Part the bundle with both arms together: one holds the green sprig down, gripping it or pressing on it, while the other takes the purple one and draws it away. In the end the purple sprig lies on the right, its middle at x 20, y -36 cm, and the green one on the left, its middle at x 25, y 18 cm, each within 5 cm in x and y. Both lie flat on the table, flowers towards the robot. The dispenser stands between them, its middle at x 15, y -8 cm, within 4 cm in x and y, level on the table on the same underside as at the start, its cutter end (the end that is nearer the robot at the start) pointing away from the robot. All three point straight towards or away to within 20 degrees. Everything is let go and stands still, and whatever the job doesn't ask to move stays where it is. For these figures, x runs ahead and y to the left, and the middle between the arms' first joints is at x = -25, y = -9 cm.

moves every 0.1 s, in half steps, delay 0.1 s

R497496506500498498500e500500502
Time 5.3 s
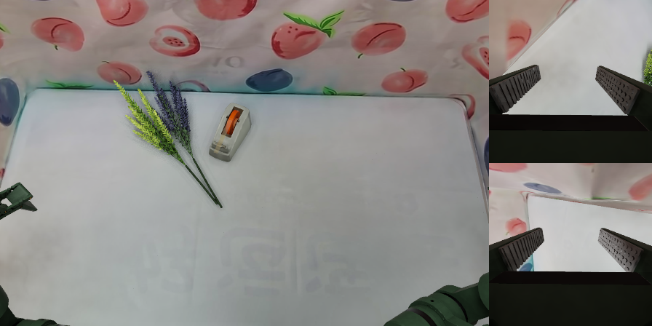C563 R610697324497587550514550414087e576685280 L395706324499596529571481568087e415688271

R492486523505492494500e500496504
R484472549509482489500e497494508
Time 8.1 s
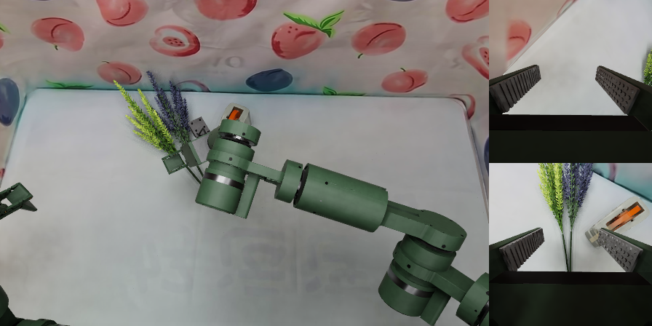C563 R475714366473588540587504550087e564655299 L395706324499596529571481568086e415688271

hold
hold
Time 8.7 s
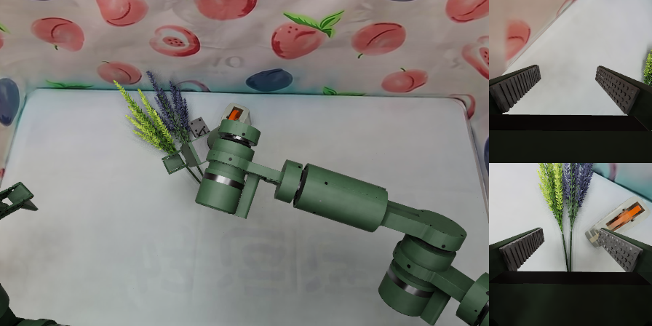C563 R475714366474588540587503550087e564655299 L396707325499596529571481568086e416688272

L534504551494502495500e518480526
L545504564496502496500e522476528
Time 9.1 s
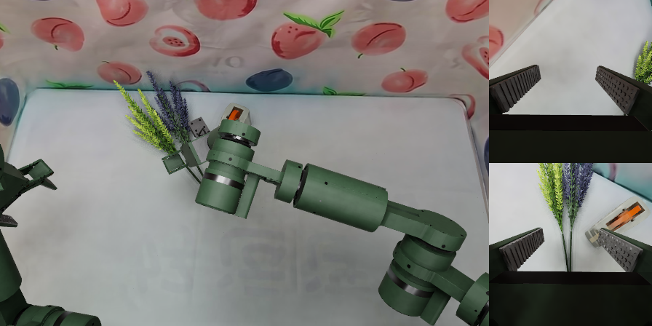C563 R475714366474588540587503550087e564655299 L403708337502597525571481568086e420684277

L579508581493504493500e533460535
L587508578493504493500e535458535
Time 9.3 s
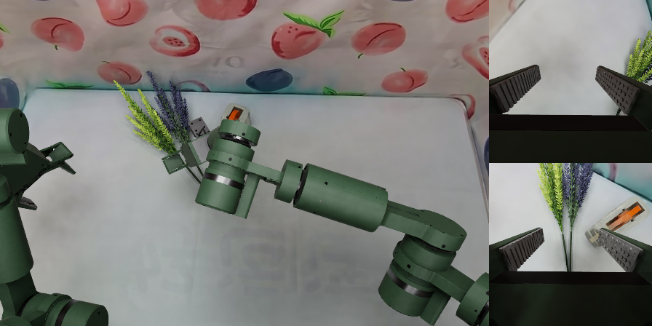C563 R475714366474588540587503550087e564655299 L411709346504597522571482567086e423680281

L594510573492506495500e535456533
L599512565492506495500e536454529
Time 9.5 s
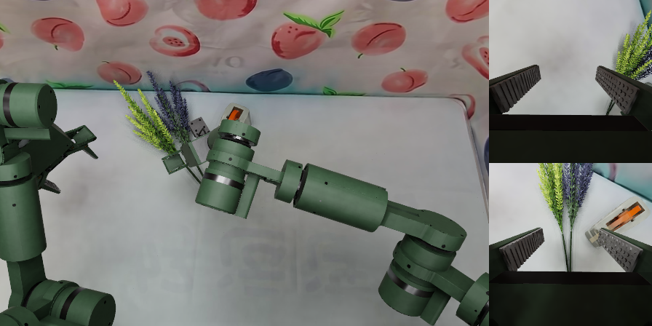C563 R475714366474588540587503550087e564655299 L421710354506598519572482567086e427675284

L600510555492506495500e536452527
L598510545492506497500e534454525
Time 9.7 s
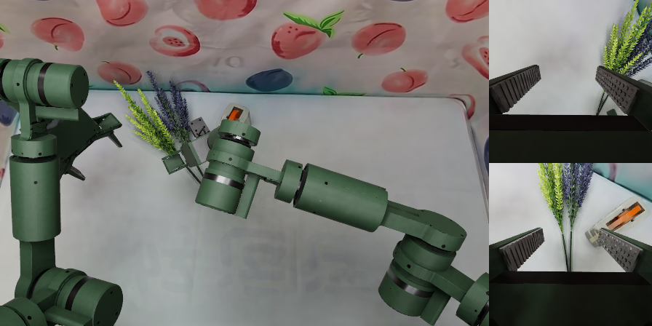C563 R475714366474588540587503550087e564655299 L432712361508598516573483566086e430670288

L593510534494506499500e530456521
L584510524494506499500e529460515
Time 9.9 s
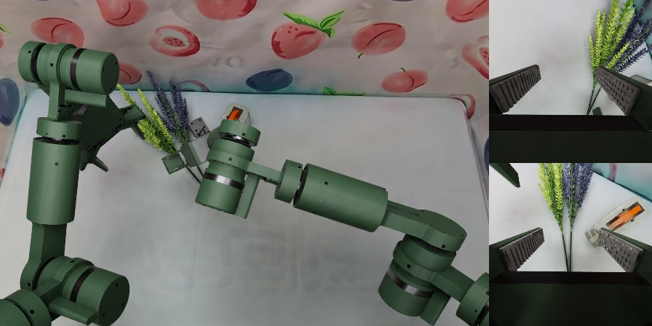C563 R475714366474588540587503550087e564655299 L442713366510599514575484565086e434665290

L575510517494506497500e525464512
L561508509496504498500e519470510
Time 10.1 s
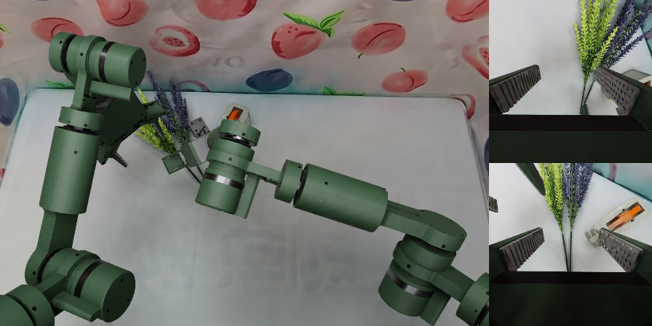C563 R475714366474588540587503550087e564655299 L451715368510599511576485563086e437661292

L542506504498504500500e514480505
L524504502e508486505
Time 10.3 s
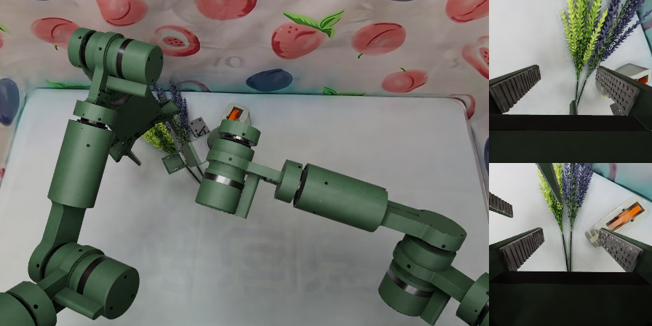C563 R475714366474588540587503550087e564655299 L457715369511599510577485562086e439659292

L510500501e504492504
hold
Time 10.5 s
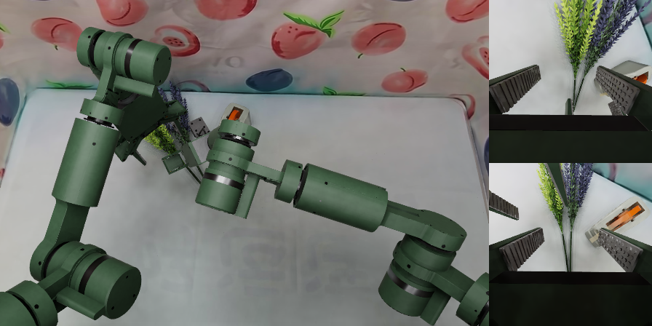C563 R475714366474588540587503550087e564655299 L458716369511599509577486562086e439658292

hold
hold
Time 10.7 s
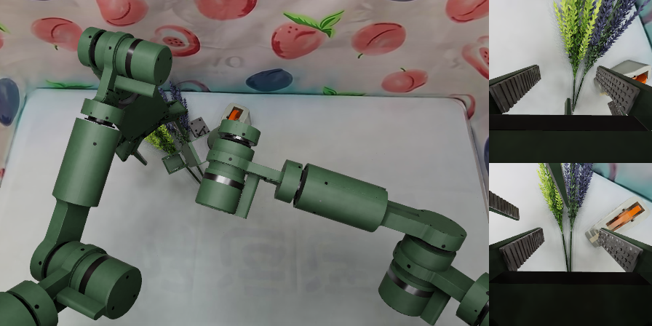C563 R475714366474588540587503550087e564655299 L459716369511599509577486562086e439657293

hold
R500502500500500500460 L500502502498500500460
R500504500500502500460 L502506504498500500460
R500508500498502500460 L503508506500500500460
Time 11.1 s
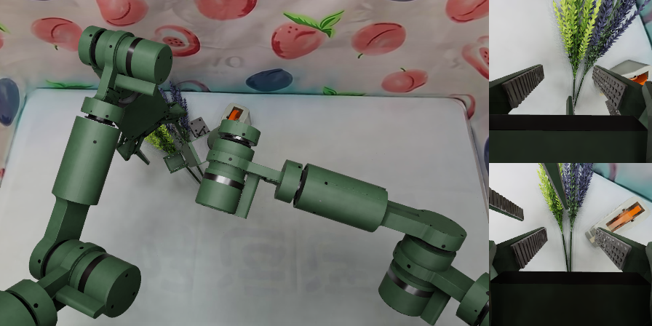C563 R475714366474588540587503549069e564655298 L459716369511599509577486562068e439657293

R500512500498500500460 L507510507500500500468
R500514502500500498474 L507516507500498500488e479502510
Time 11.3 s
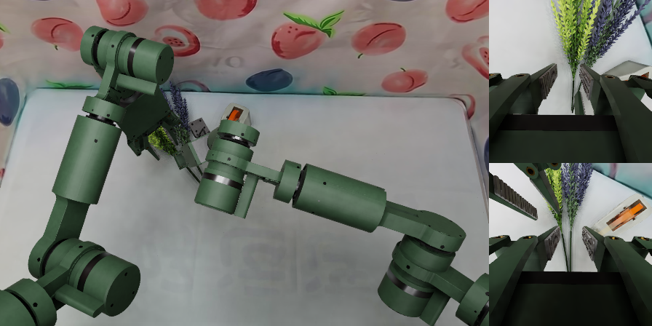C563 R475715366474588540587504549032e563654298 L459717370511599509577486562033e439657293

R500518502500502498487 L507518509e475502510
R500510500 L502512504
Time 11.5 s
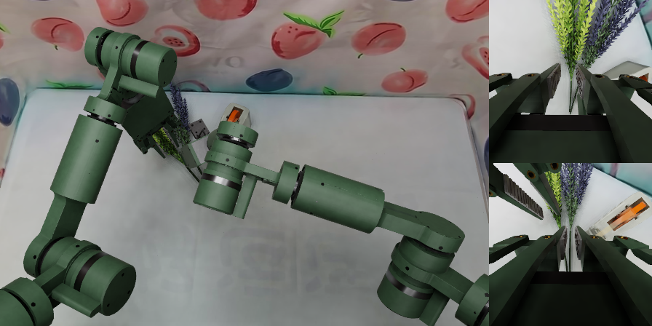C563 R475717367475588540587503548012e563655298 L461719371511599509577486562026e437657294

R500510502 L502510502
R498514504 L504514504
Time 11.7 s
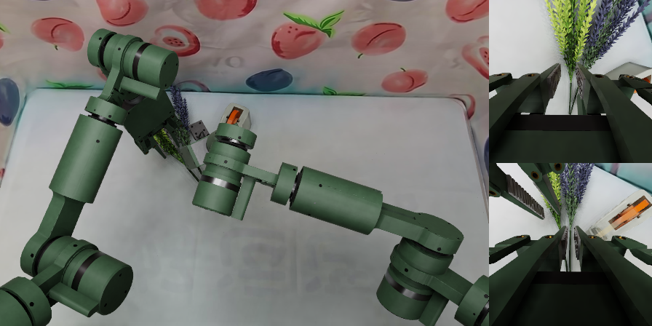C563 R475718367475588540588503548011e562655297 L461720371511599509577486562026e436657294

R498516502 L504516504e485498507
R500510500 L502508502e481500508
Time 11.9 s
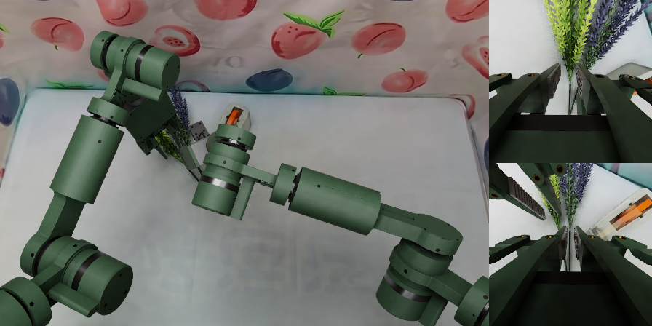C563 R475719367475588540588503548011e562655297 L461721372511599509577486562026e436657295

R498508502 L498508500
R498510504 L500512500
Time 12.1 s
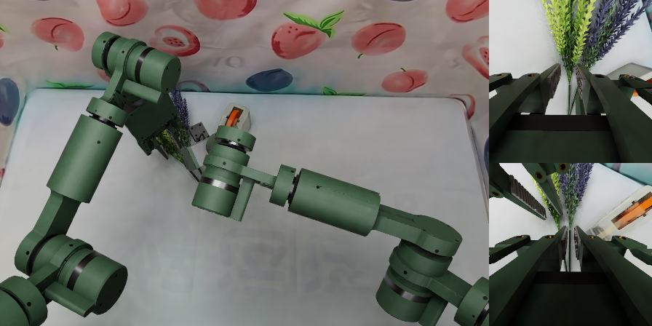C563 R475720367475588540588503548011e562655297 L462722372511599509577486562026e434657295

R498510504 L500512500
R498510504e498490504 L500510500
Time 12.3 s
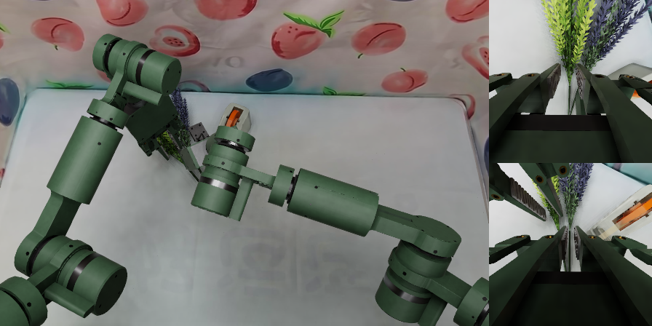C563 R474721368475588540588503548011e562655297 L462723372511599509577486562026e434658295

R498510502e500490504 L500510500
R500508504 L500508500e485500507
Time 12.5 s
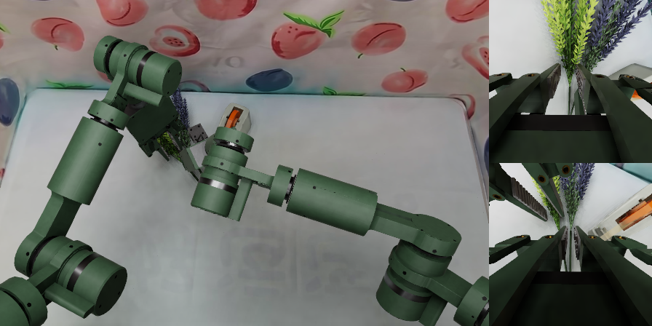C563 R474722368475588540588503548011e561654297 L462724372511599509577486562026e433658295

R498506504 L500506500e483498507
R498506504 L498506500
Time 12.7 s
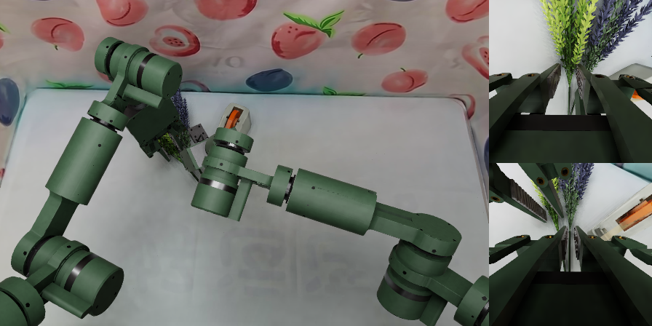C563 R474723368475588540588503548011e561654297 L462725372511599509577486562026e432658295

R498506502 L500506500
R498504502 L500506500
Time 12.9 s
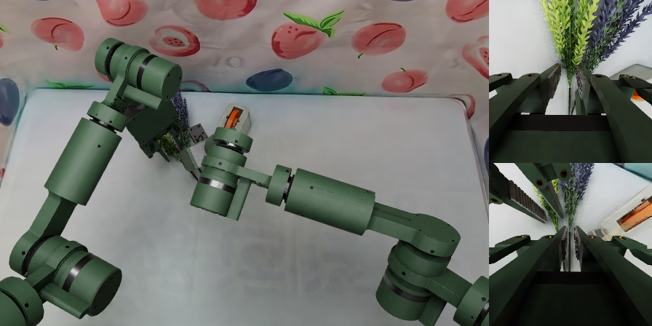C563 R474724369475588540588503548011e561653297 L462726372511599509577486562026e432659295

R500504502 L500504500
R500504502 L500504500
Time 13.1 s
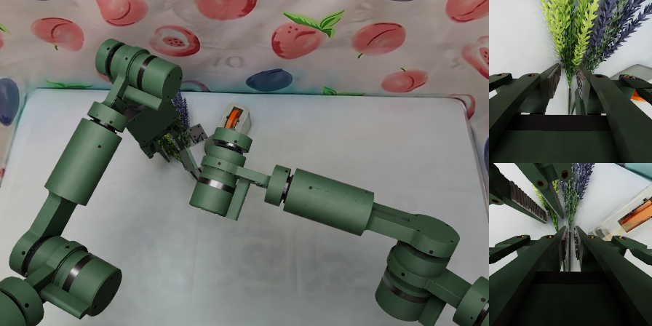C563 R474724369475588540588503548011e560653296 L462726372511599509577486562026e432659295

R498506500 Le487496507
R498504500 L500504500e485496507
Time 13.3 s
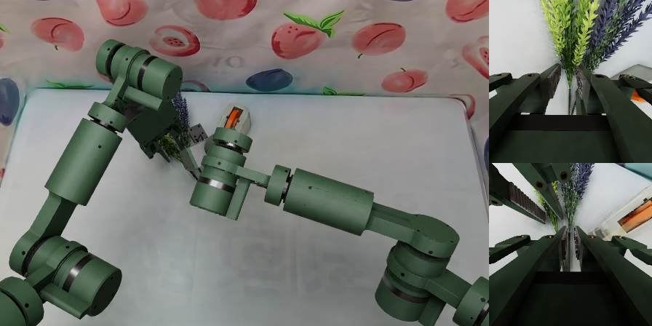C563 R474725369475588540588503548011e560653296 L462726372511599509577486562026e431659295

R498504500 L498504500500502502474
R498504502 L500502500500500502474
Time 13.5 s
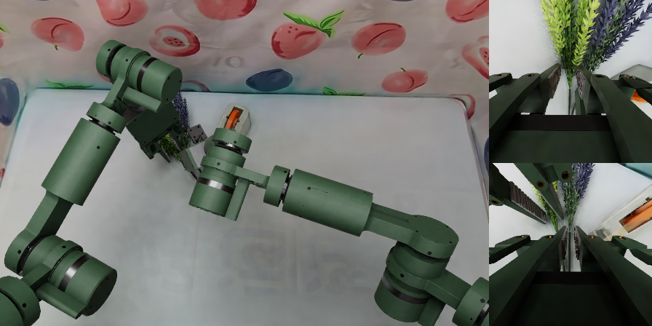C563 R473725369475588540588503548011e560653296 L462727372511599509577486562021e430659296

R500504502 L500500500500500500484
R500504502 L500502500500500500489
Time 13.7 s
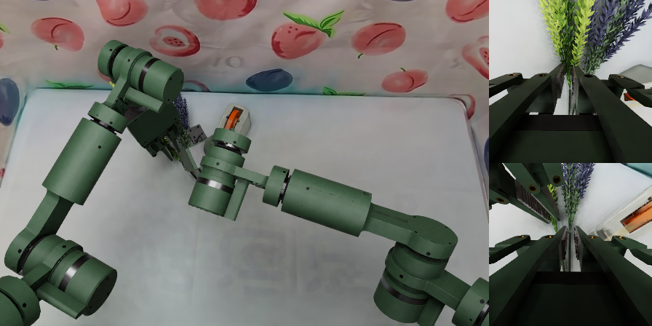C563 R473726369475588540588503548011e560653296 L462727372510599509577486562011e430659296

R498504502e498490504 L500504500500500500489
Re499490506 L500502500498500500489
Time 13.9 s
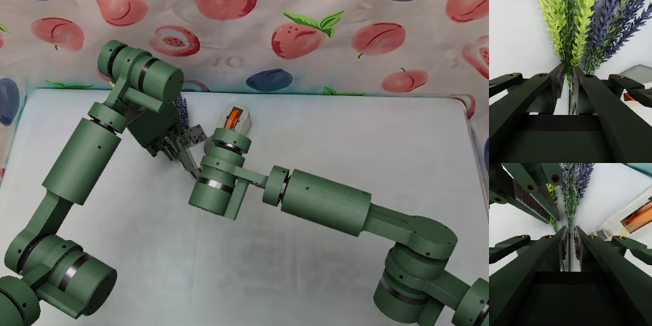C563 R473726370475588540588503548011e560653296 L462727372510599509577486562011e430659296

R502502502
R500502502 Le488502503
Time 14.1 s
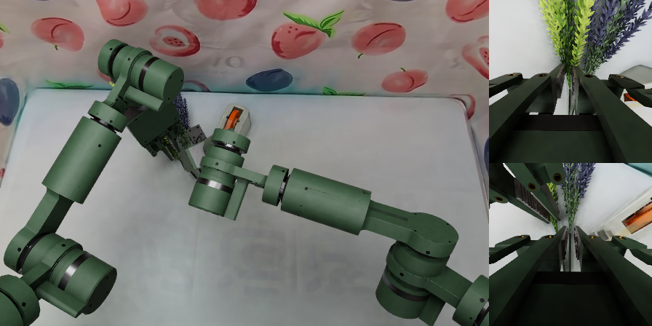C563 R473726370475588540588503548011e560652296 L462727372510599508577487562011e430658296

Le488504501
hold
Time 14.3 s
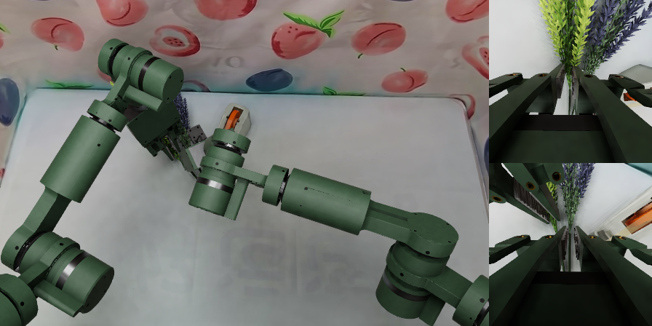C563 R473726370475588540588503548011e560652296 L462727372511599508577487562011e429658297

hold
hold
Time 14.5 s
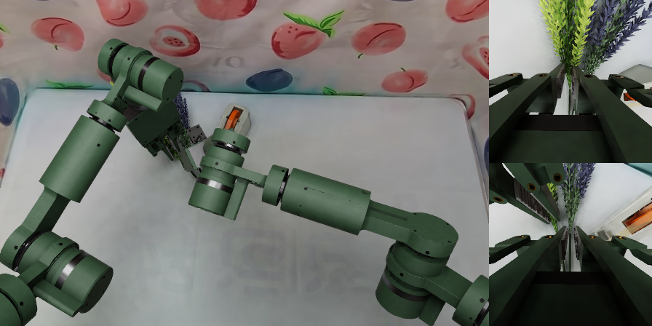C563 R473726370475588540588503548011e560652296 L462727372511599508577487562011e429658297

hold
R500504500
R500504500
R500504500
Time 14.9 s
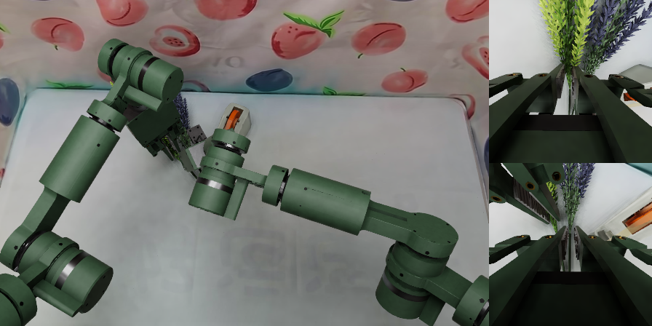C563 R473727370475588540588503548011e559652296 L462727372511599508577487562011e429658297

R500502500498500500489
R500502498498500500489
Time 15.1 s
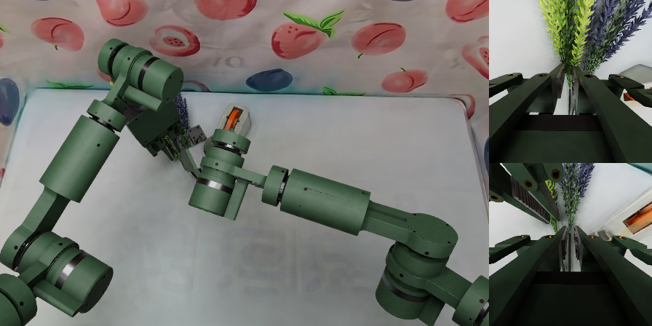C563 R473727370475588540588503548008e559652296 L462727372511599508577487562011e429658297

R500500500500500500494
hold
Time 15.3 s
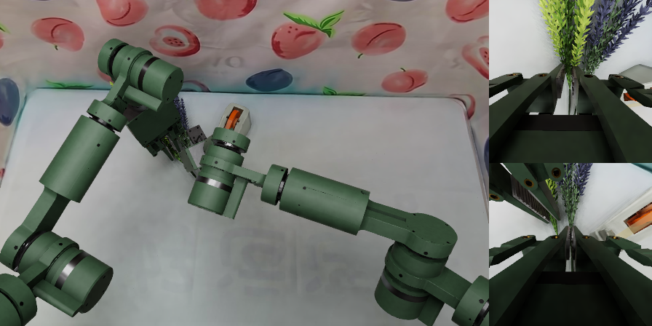C563 R473727370475589539588503548002e559652296 L462727372511599508577487562011e429658297

hold
hold
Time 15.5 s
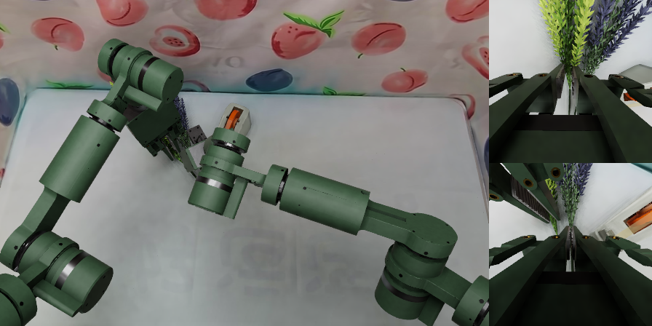C563 R473727370475588539588503548002e559652296 L462727372511599508577487562011e429658297

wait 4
R502492496
R507486493
R530454479
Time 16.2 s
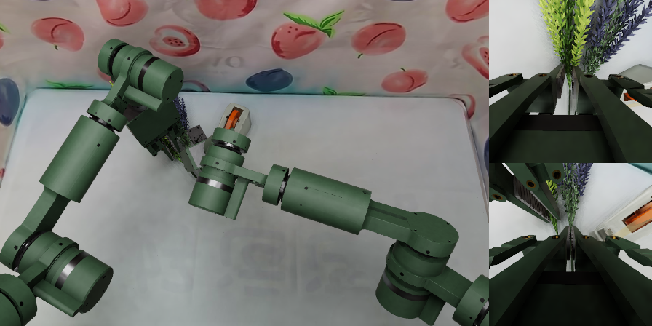C563 R474726369475589539588503548001e561652297 L462727372511599508577487562011e428658297

R553424465
R571424464
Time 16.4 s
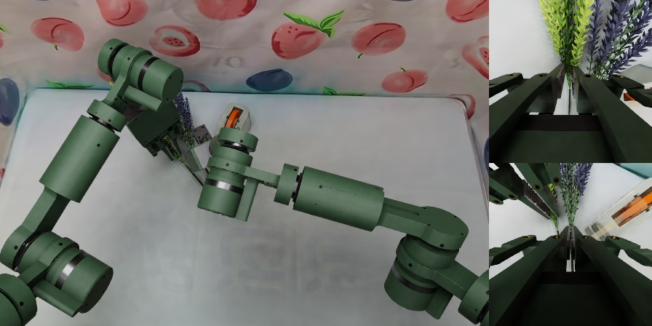C563 R478720366476589539588503548001e566655300 L462727372511599508577487562011e428658297

R581432465
R587438466500508502499
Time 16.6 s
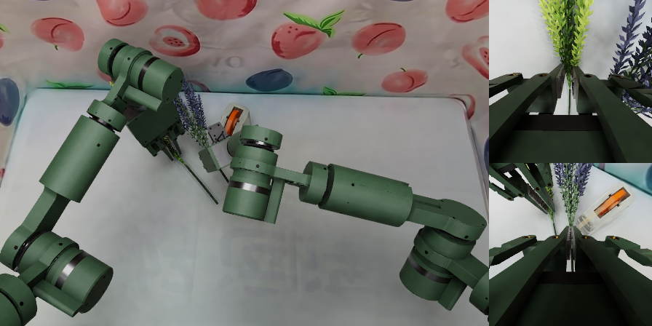C563 R486712362475589539588503548001e575658304 L462727372511599508577487562011e428658297

R589440466500516502499e535538493
R587442466502526500499e512534483
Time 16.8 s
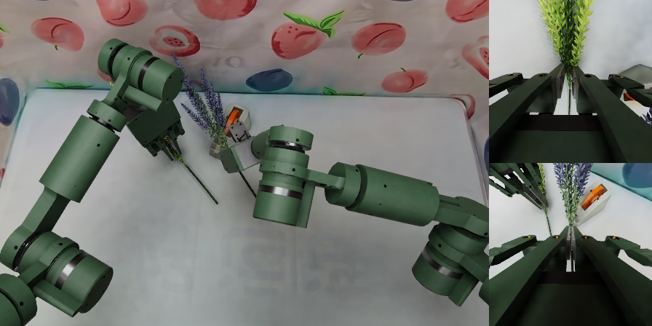C563 R496705358477589540590503544001e580662305 L462727372511599508577487562011e428658297

R586444461500532500499
R586442459500534500499
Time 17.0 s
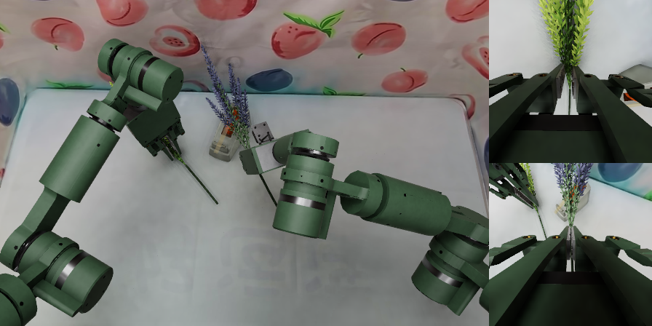C563 R506699354482588543594503533001e581665304 L462727372511599508577487562011e428658297

R584442459500534502499
R544466478500518502499
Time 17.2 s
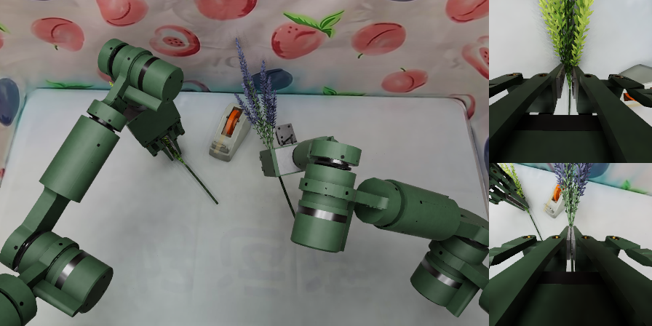C563 R516693350488589545598503520001e581665303 L462727372511599508577487562011e428658297

R506492497e491506491
Re493506491
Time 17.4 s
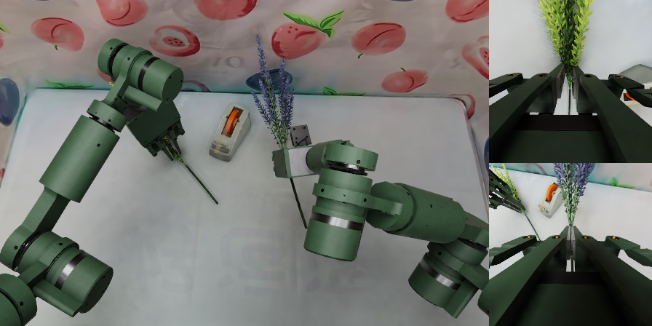C563 R519690348490588546599503516001e581665303 L462727372511599508577487562011e428658297

hold
hold
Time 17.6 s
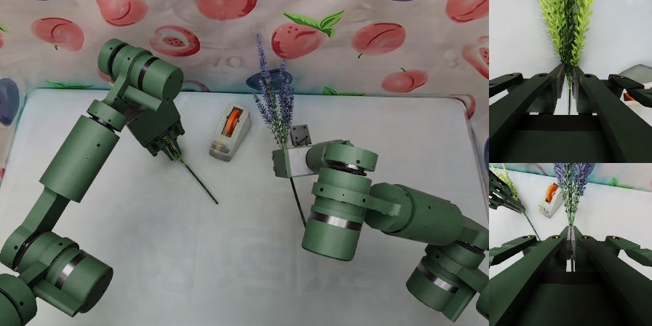C563 R519690348490588545599504516001e580666302 L462727372511599508577487562011e428658297

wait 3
R502500500e500500500
R506502503498506502499e500500500
R509504507498514504499e500498502
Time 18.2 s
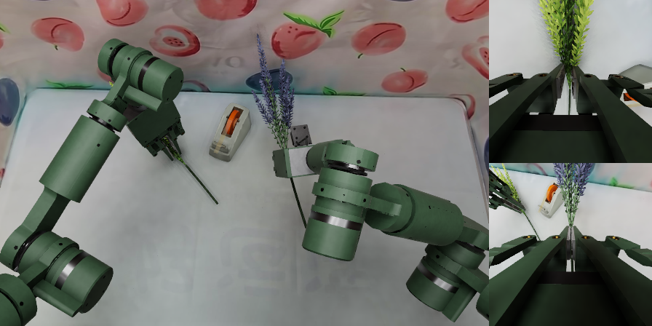C563 R519690348490589545599504515001e580666302 L462727372511599508577487562011e428658297

R513506511496520504499e502496504
R519508514493524505499e502496504
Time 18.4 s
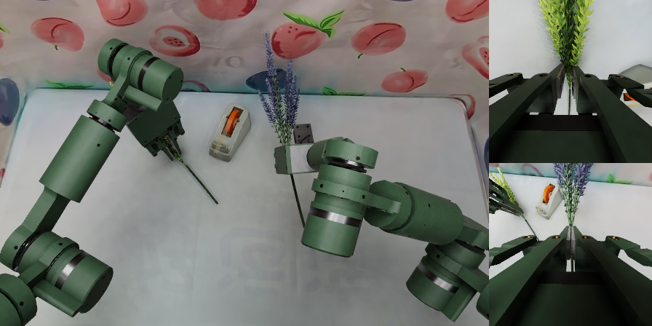C563 R521691349491589545599506508001e580666302 L462727372511599508577487562011e428658297

R523508516493530507499e504498504
R526510518493536509499e505496507
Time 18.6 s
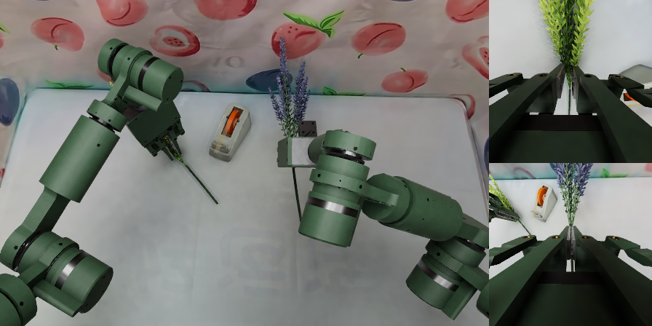C563 R523692351494590543600508498001e580665303 L462727372511599508577487562011e428658297

R530512521491540509499e507496507
R534514521489544509499e505494508
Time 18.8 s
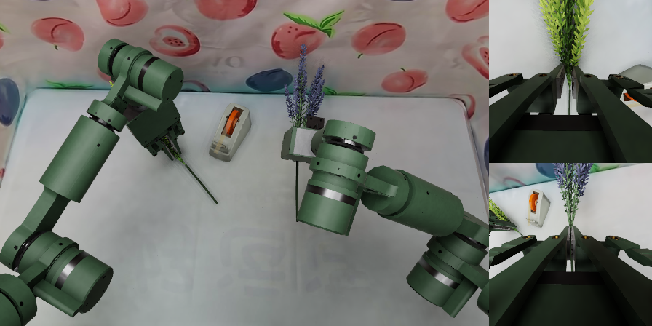C563 R526693353496591541598511483001e581665303 L462727372511599508577487562011e428658297

R534514521491548511499e507494509
R538516519491552511499e509496509
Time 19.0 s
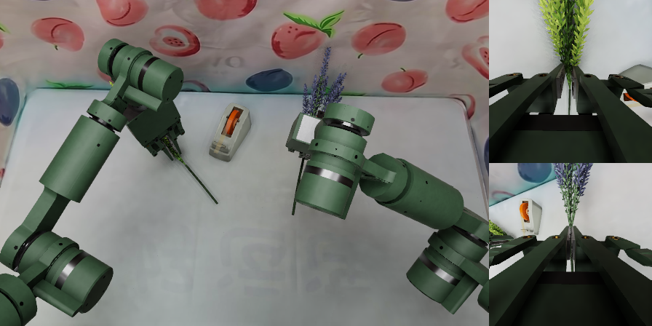C563 R529695355500593538593514466001e581664304 L462727372511599508577487562011e428658297

R541518518489554511499e507494509
R543518518489556511499e507494509
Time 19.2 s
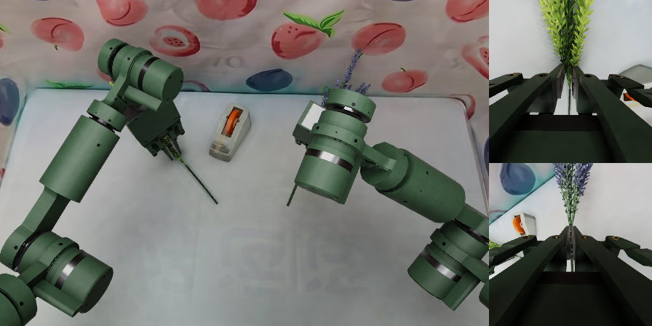C563 R534696357503594534583517447001e582664305 L462727372511599508577487562011e428658297

R545518518491560511499e507492509
R545518514491562509499e507492511
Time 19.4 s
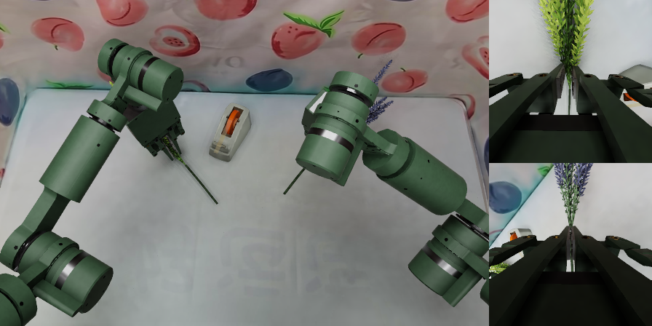C563 R538699359506595529568517429001e583663306 L462727372511599508577487562011e428658297

R543518510489564509499e507490511
R543518510489564509499e507490511
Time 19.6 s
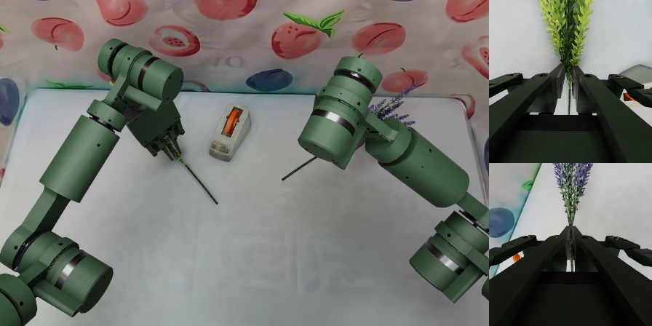C563 R543701360509597524548517414001e584662307 L462727372511599508577487562011e428658297

R543518508489564507499e507490511
R542518504492566505499e507490511
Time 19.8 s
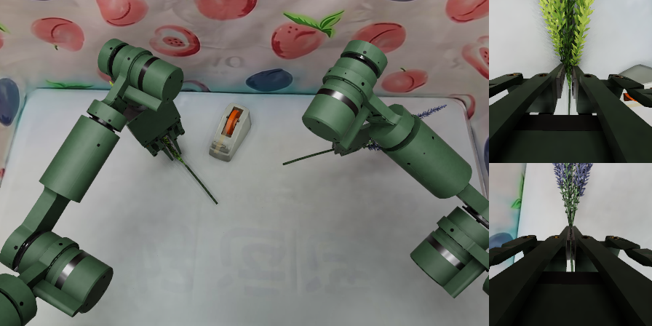C563 R548703361511598517525514404001e585661308 L462727372511599508577487562011e428658297

R540516500492566503499e509490509
R540516498490564503499e507490509
